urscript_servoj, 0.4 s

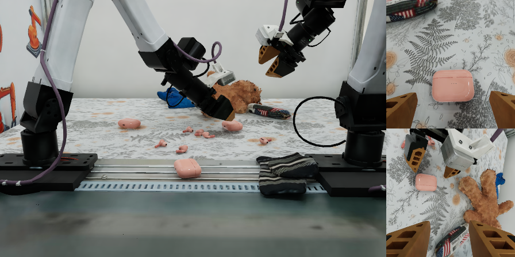R joints 7 75 54 -39 -37 -106, 296 -173 176, 33 64 -69, 72 30 62, 39. L joints -45 111 55 13 19 18, 303 -63 47, 27 -71 -64, -93 -36 0, 76. Camera -617 -5 263, 96 3 -27, 3 -100 0
servoj([0.1182, 1.3067, 0.9475, -0.6840, -0.6436, -1.8532]) # right
rq_move(147) # right
servoj([-0.7793, 1.9423, 0.9686, 0.2184, 0.3247, 0.3182]) # left
rq_move(46) # left

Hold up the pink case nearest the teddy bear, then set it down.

servoj([-0.7966, 2.0374, 1.0101, 0.2712, 0.3086, 0.3027]) # left
rq_move(45) # left
